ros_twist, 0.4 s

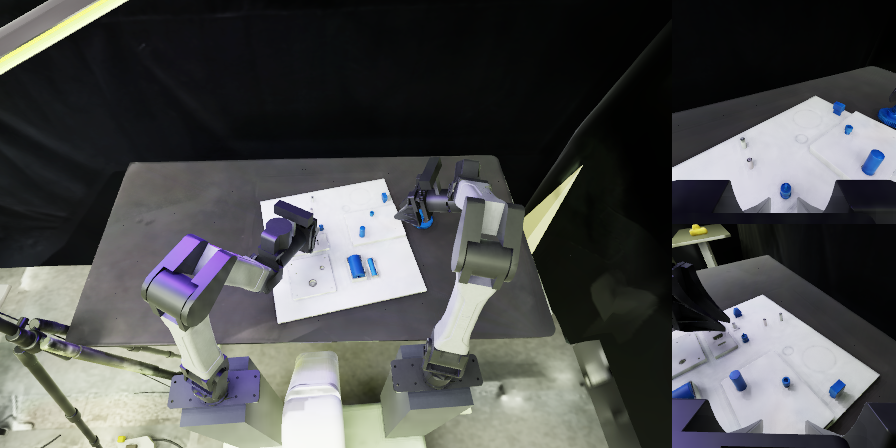R 399 -225 81, 40 82 -41, 87 -48 -9, 40. L 377 15 56, 82 -50 -29, -52 -85 1, 25. Camera -196 -26 926, 56 -2 -83, -6 -100 -2

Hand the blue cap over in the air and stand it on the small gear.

right_twist: {linear: {x: 0.005, y: 0.058, z: 0.007}, angular: {x: 0.26, y: -0.20, z: 0.38}}
right_gripper: {position: 0.041}
left_twist: {linear: {x: 0.001, y: -0.001, z: 0.000}, angular: {x: 0.00, y: 0.00, z: 0.00}}
left_gripper: {position: 0.025}
